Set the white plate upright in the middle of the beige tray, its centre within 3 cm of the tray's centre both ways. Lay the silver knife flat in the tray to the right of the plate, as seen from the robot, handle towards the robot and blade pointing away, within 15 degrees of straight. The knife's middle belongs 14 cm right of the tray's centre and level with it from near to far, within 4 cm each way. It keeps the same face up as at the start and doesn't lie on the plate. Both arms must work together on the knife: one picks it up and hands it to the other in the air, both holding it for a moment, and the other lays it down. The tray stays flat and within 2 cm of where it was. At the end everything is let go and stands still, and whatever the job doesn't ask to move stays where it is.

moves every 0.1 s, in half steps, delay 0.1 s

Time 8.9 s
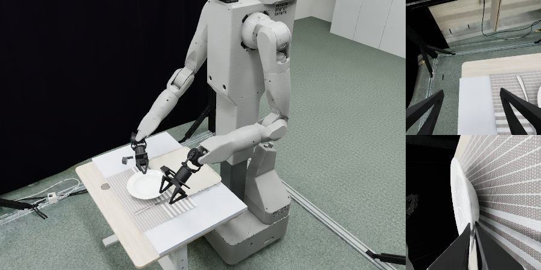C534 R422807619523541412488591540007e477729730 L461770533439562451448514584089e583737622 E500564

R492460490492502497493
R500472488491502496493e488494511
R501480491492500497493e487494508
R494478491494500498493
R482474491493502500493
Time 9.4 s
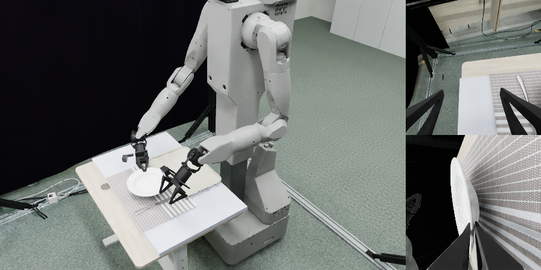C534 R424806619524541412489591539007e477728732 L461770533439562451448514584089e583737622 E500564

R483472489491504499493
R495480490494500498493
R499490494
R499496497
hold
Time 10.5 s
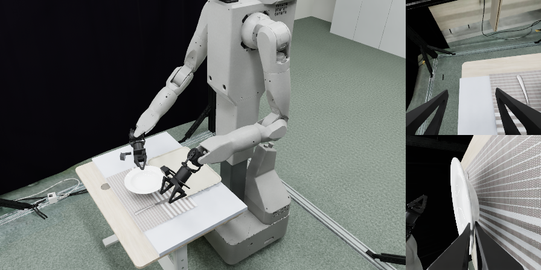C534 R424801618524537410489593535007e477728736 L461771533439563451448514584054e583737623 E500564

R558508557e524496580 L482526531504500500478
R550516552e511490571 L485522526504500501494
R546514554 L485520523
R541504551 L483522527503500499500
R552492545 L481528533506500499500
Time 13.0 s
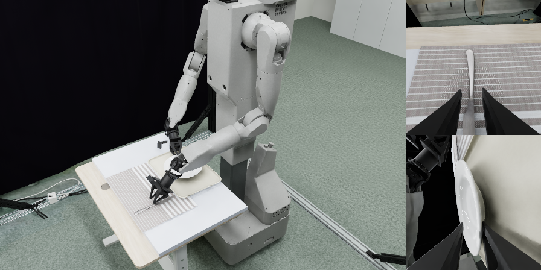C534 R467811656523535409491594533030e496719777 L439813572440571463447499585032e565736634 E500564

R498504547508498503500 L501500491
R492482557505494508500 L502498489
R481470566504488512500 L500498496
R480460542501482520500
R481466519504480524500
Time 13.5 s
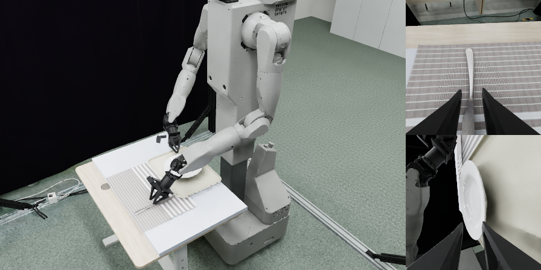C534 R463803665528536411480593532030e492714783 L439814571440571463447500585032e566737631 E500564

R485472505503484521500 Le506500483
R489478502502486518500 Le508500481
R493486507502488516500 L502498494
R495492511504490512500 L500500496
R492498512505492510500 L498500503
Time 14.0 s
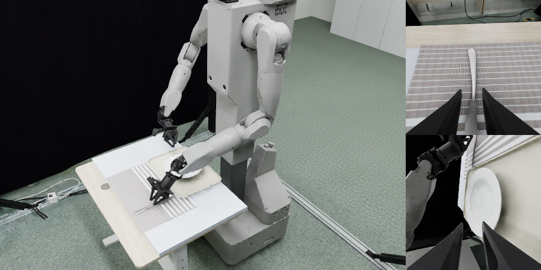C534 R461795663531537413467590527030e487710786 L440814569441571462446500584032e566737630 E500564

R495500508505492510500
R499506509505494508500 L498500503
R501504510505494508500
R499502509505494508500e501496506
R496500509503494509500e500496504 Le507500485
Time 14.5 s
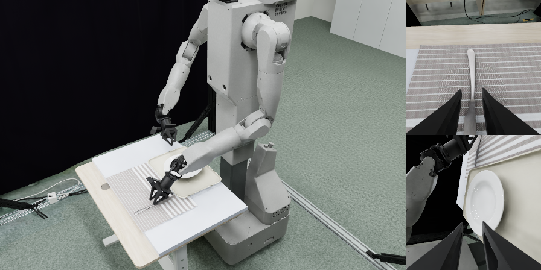C534 R460792663534539414460588525030e485709787 L439813570440571463447500585032e566737629 E500564

R497504508503496507500 Le507500485
R503510509505498503500 L502500497
R504516512506500502500
R504516512505500503500
R502516511505500503500 L500500504
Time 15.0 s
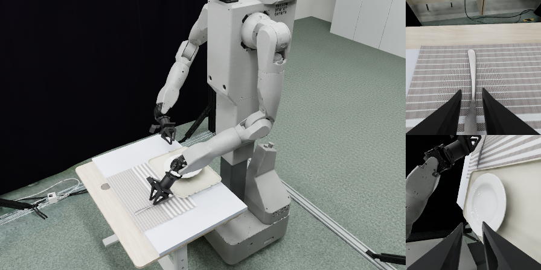C534 R458791662534539414458588523030e484708787 L440813570440571462447500585032e567737628 E500564

R502514511506500502500
R503512509
R503508507
R501506503
hold
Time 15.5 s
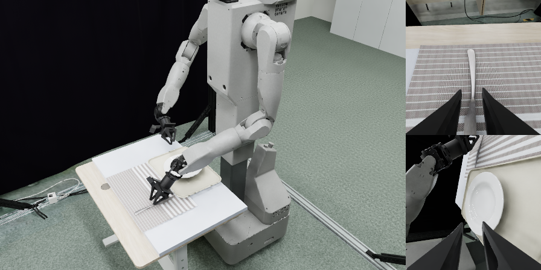C534 R459792663534540415458587525030e484708787 L440814570440571463447500585032e567737628 E500564

hold
L500508500
L498512499
L497510501
L496510500
L493510500502502501500
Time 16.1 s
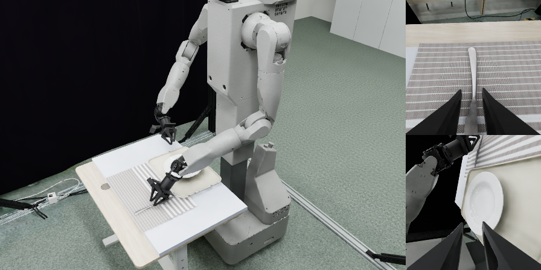C534 R459792663533541415458587525030e484708787 L440816570441571462447500585032e566737627 E500564

L496508500
L494506501
L494510501
L494510501
L497508501e499500487
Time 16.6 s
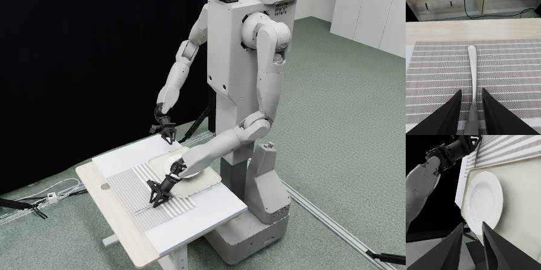C534 R459792663533541415458587525030e484708787 L440818569441571463447500585032e565736626 E500564

L496506502e501500487
L497506498
L503508492
L503508492
L503510495
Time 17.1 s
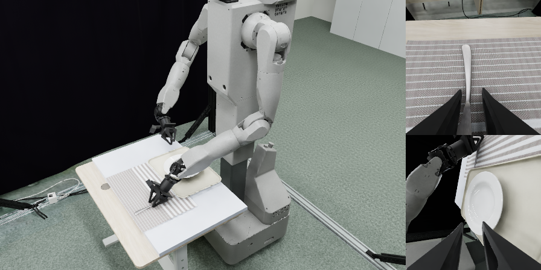C534 R459792663533541415458587525030e484708787 L438819571439570464448499585032e564736625 E500564

L505512496
L506514499
L500500500500500500500
L500500500
hold
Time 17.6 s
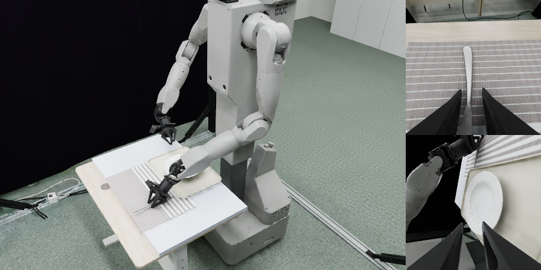C534 R459792663533541415458587525030e484708787 L437819570438569463448499585032e563736625 E500564

hold
L502502501500500500467
L502502501500500500467
L502502501500500500482
L502500501500500500489
L502502501500500500489
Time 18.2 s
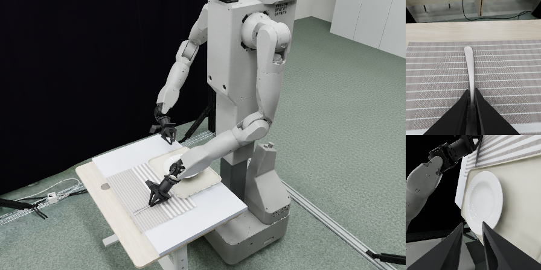C534 R459792663533541415458587525030e484708787 L437819570438569463448499585011e563736624 E500564

L500502500500500500489
L495500497
L492498495
L488496492
L488498490
L488492492
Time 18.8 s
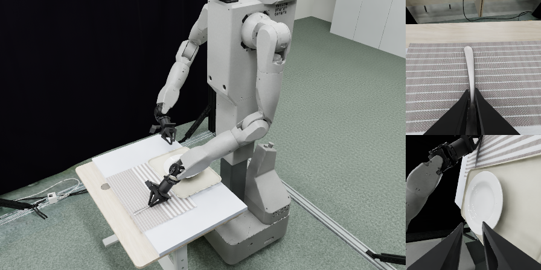C534 R459792663533541415458587525030e484708787 L436819569438569463448499585011e563736624 E500564

L491486492
L493470496
L495458497
L492450497
L495456497
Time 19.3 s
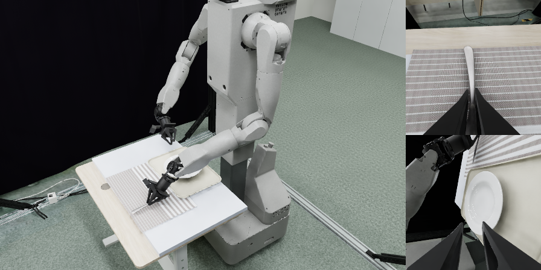C534 R459792663533541415458587525030e484708787 L434812569439570463448499585011e563736624 E500564

L500474496
L502484497
L499492497
L497494498
L497496498
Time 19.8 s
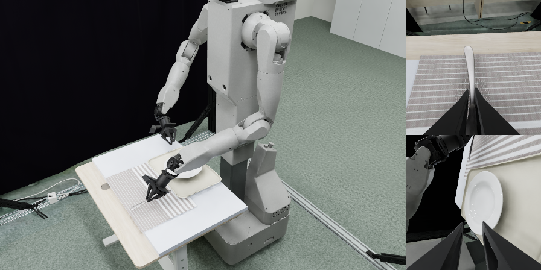C534 R459792663533541415458587525030e484708787 L435809569439570463448499585011e565736624 E500564

L497496498
L497496498
L498496499
hold
R494498494498494506509 L500496504500508500490
R490498489498490511509 L499494509500514500490
R477494476498486518506 L503492514498524499490
R467488467496482521500 L503490521498534499490
R458486461493480526500 L504488524498538499490
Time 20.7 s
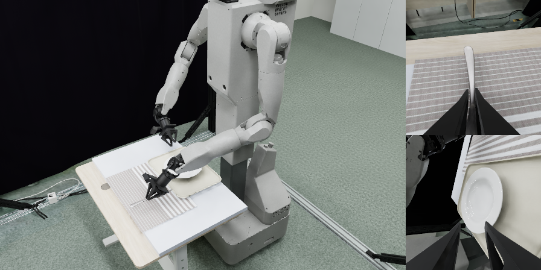C534 R457793660539546420444581519039e480709783 L434808574433570477466498594011e569736617 E500564

R456488457493478529500 L509488515498538499490
R462488456494478527500 L506486516497538501490
R464486456494478527500 L502480511496538500490
R460486455494476527500 L502482516496538500490
R460488455494476527500 L498480518497538501490
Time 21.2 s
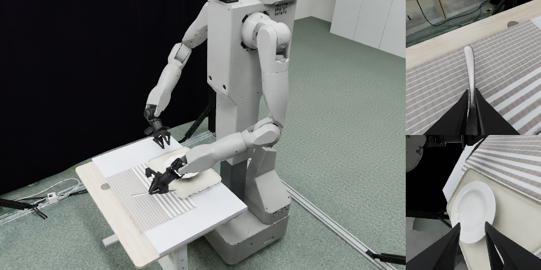C534 R449792652543553427424565503039e470710775 L436806581430571501500498600011e575733603 E500564

R458486454493478526500 L500482519496538502490
R463484454493478526500 L498480518496538502490
R463488457494476527500 L499480516497538501490
R463488457494476527500 L497480515499540502490
R461486453494476527500 L496480514498540503490
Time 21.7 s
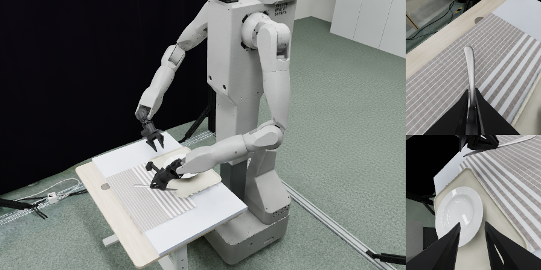C534 R442791644544561434413547485039e462710767 L437803589433571524532498595011e575729592 E500564

R461484453493476526500 L497482515496538502490
R463484454493478526500e475502458 L498482518497538501490
R464486456494478527500e477502459 L499482521497538501490
R472490455495476526500 L495482518499538502490
R469488456495476526500 L495482518499538502490
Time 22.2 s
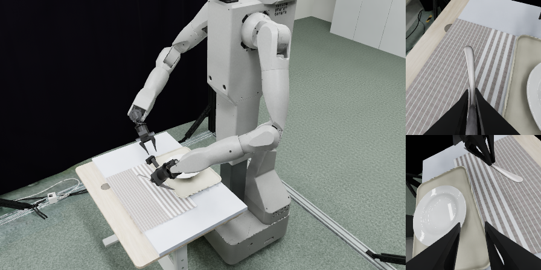C534 R434790635542569441410525465039e455709757 L438799597445570545563499578011e570725582 E500564

R466484457494478524500 L494482517499536502490
R468484460493480522500 L493484515498530503490
R476490470496484517500 L493486510498524503490
R484494477497488512500 L498490511497520501490
R487494480498490511500 L498492511498518499490
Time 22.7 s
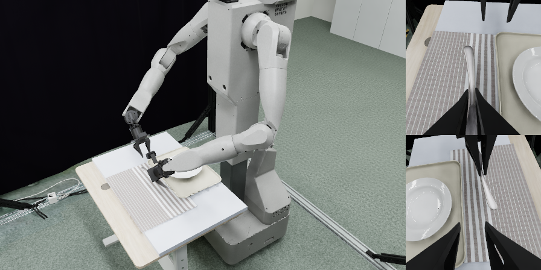C534 R427788628538574445414507450039e450708750 L438796601458570557580500560011e563721577 E500564

R489496483499492509500 L498492511500516500490
R491494485497492508500 L496492507499514502490
R493494486497492505500 L497496505499510502490
R493496488498494506500 L495494508502510501490
R493496486499492509500 L499494513500512500490
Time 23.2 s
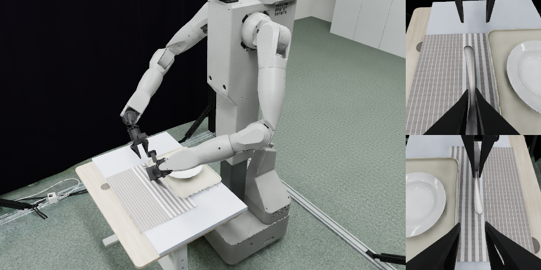C534 R425788625536576447417501445039e448707747 L439796602464571561586500551011e560720576 E500564

R496494488498494506500 L498494511500510500490
R498492489 L497496505
R500496496 L495496504
L496496502
hold
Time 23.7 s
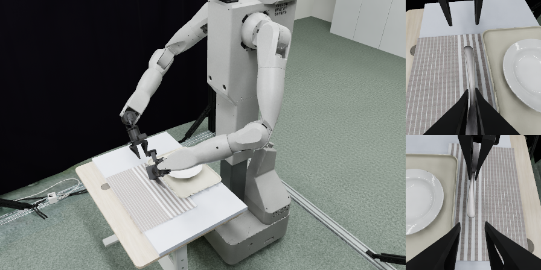C534 R424787624536577447418499443039e448707745 L439795604467571562588500547011e559719575 E500564

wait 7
R509514489
R517528480501498498500
R515524484
R517522485
R509520487
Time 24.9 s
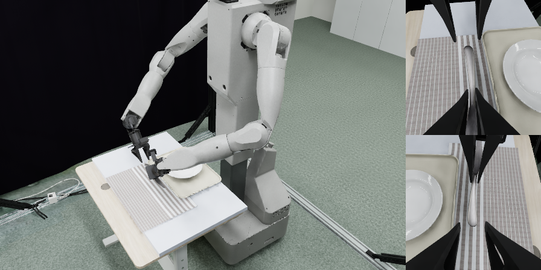C534 R428792621538577448419500441039e449709741 L439795604467571563589500546011e558719575 E500564

R508522488
R508518491
R508512491
R506512494
R503514495
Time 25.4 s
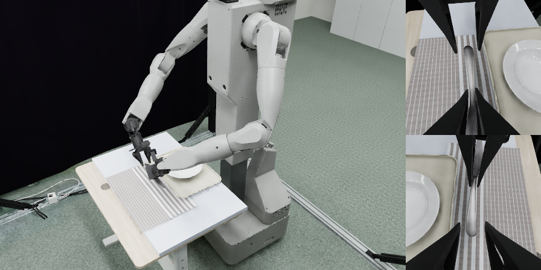C534 R429794618537577448419500442039e450711738 L439795604467571563589500546011e558719575 E500564

R506514494
R507514493
R506512494
R504508498500498500461
R500504500500498500461
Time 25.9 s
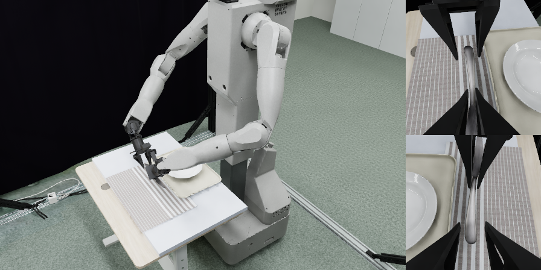C534 R430797617538577448419500441021e450712736 L439795604467571562588500547011e558719575 E500564

R498504503500500500475
R498504503500500500482
R498504503500500500482
R496502502500500500482
R498502503
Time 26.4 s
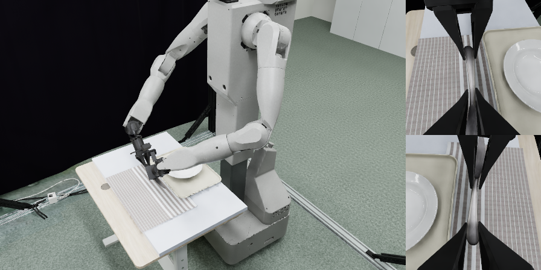C534 R430797617538576448419500441018e450712736 L439796604467571562588500547011e558719575 E500564

R498502503
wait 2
L502502501500500500519
L502502501500500500519
L500502500500500500516
R502496497
R504498498
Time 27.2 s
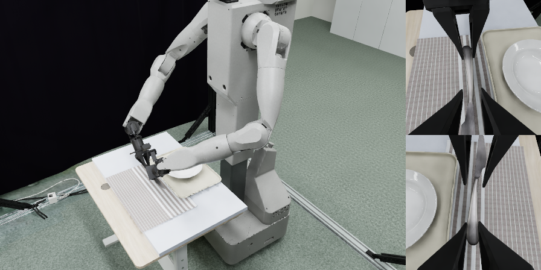C534 R430798617538577448419500441018e450712736 L439796604468571563589499546028e558719575 E500564

hold
hold
L504490491500500500512
L510478480500500500512
R506500509500508500490 L519462463500498500506
R512502518500514500490 L528452446
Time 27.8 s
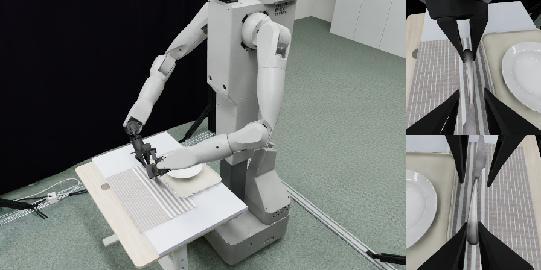C534 R430797616536577447418499442018e451712738 L439791603467570564589501546039e560718573 E500564

R517506521501508498490 L522470455
R518512535503514499490 L524472459
R519506536502522501490 L527460462
R520500535500520500490 L526460464
R533514552503524499490 L524460456
